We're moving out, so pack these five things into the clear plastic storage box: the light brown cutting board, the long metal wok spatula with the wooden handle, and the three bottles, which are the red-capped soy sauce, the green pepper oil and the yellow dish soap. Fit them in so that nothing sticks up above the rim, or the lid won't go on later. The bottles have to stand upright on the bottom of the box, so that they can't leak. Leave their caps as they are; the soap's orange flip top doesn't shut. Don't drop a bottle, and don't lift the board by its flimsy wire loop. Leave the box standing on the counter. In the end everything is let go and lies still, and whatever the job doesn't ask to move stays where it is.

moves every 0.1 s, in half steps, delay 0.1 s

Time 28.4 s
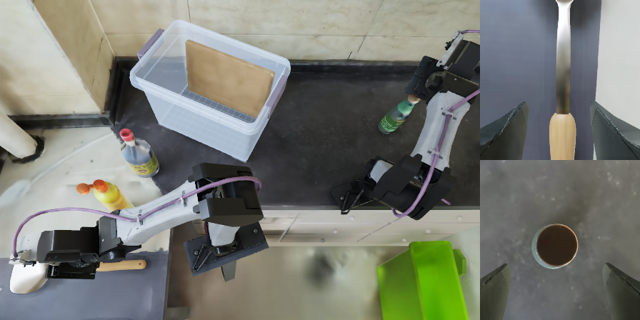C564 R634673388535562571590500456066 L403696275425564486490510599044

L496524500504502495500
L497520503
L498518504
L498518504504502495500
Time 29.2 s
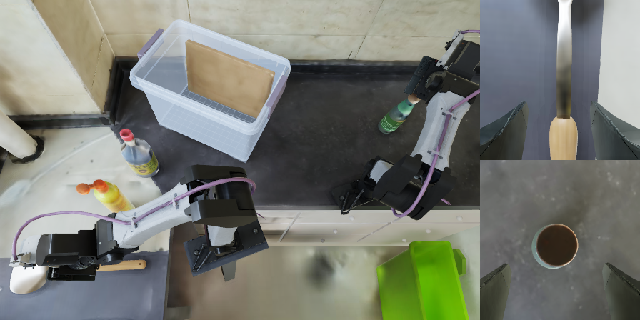C564 R634673388535562571590500456066 L403699275426566487491509599044

hold
hold
hold
L484520498
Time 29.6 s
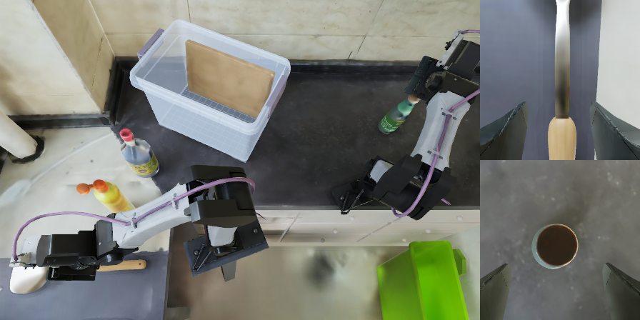C564 R634673388535562571590500456066 L403699275426566488491509599044

L467540497
L461560499
L462566502
L467554502
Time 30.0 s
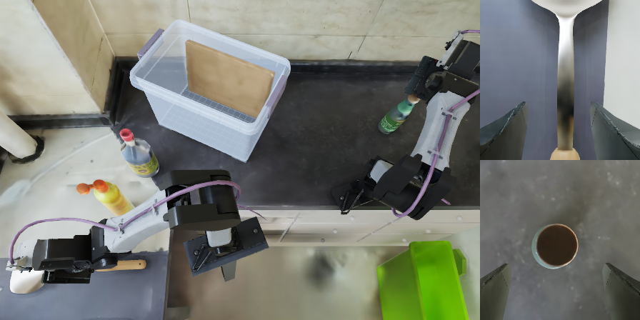C564 R634673388535562571590500456066 L397706273425565488491509599044

L471544501501500498500
L480520503
L487504506
L489492506
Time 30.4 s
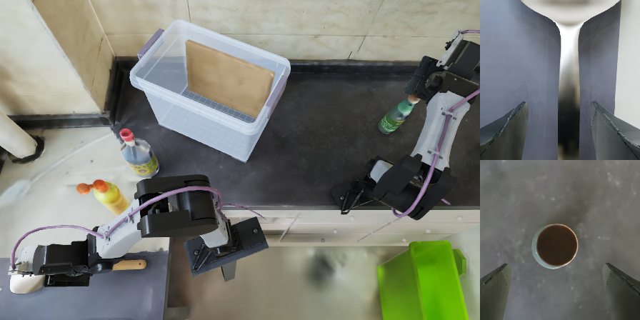C564 R634673388535562571590500456066 L394714273427567488492508599044

L489490506
L489490506
L489490506
L490490504
L491490501
L492490499499498502460
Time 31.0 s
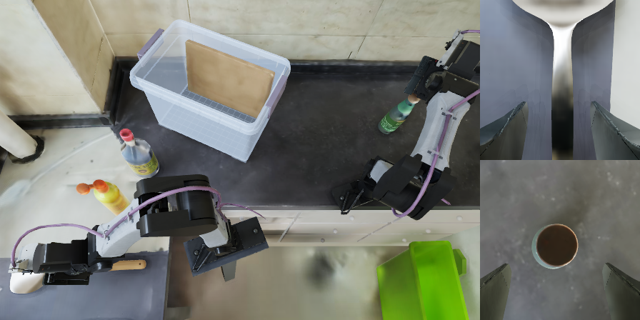C564 R634673388535562571590500456066 L394714274427567489492508599044

L493490497499498502460
L492492499499500502475
L494492498499500502488
L494494498499500502488
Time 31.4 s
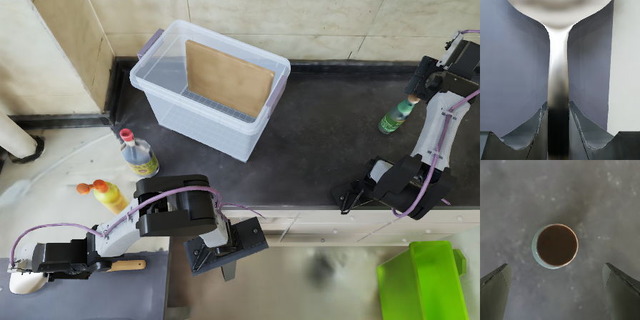C564 R634673388535562571590500456066 L393714274426567489492508599013

L496494498499500502488
L496464498
L496436498
L496408498
L494386498498500510490
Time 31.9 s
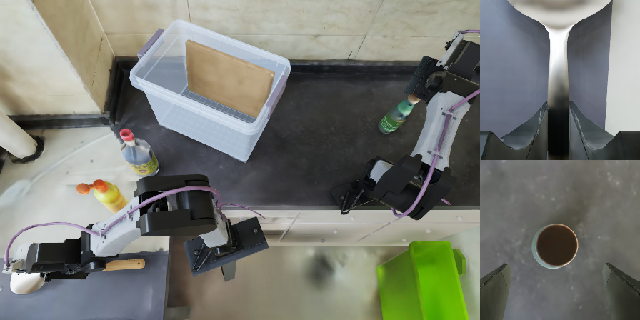C564 R634673388535562571590500456066 L394711274430570490493507599013

L486398497496500516490
L484426496497500518490
L494462498497500512490
L502480501
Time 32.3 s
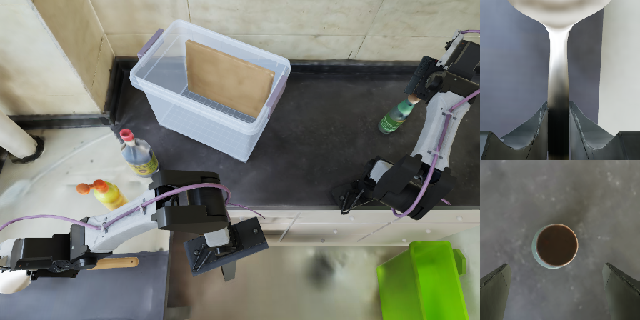C564 R634673388535562571590500456066 L392700274427568489492508599013

L503480499
L503482499
L502482501
L503488499
L504496500
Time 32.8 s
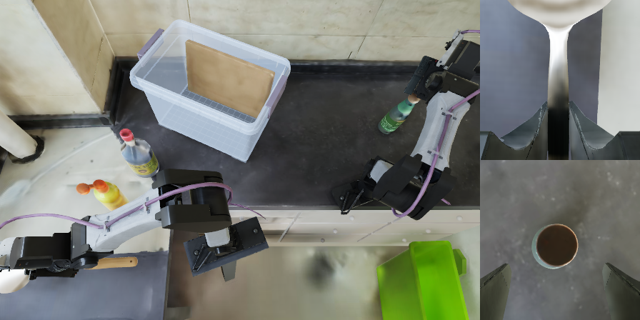C564 R634673388535562571590500456066 L392698274426566489492508599013

L504504500
L504506500
L504508500
L504508500
L504508500
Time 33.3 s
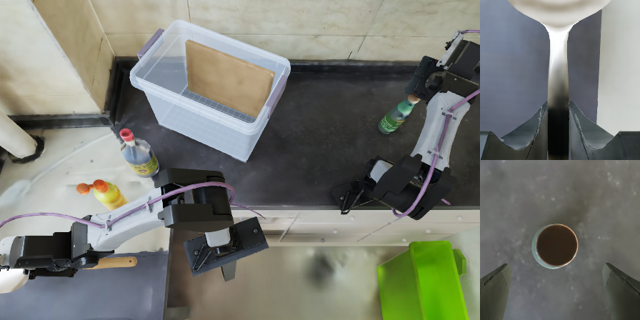C564 R634673388535562571590500456066 L392697274425565488492508599013

L506508500
L504506500
hold
hold
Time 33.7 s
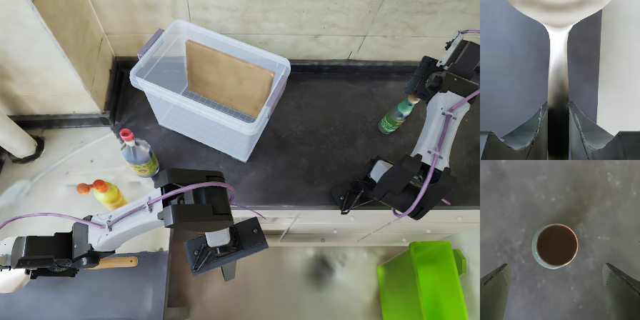C564 R634673388535562571590500456066 L392698274425566489492508599013

hold
L509474515501502498490
L522446526503504497490
L530404542502508501490
L520364551503512510490
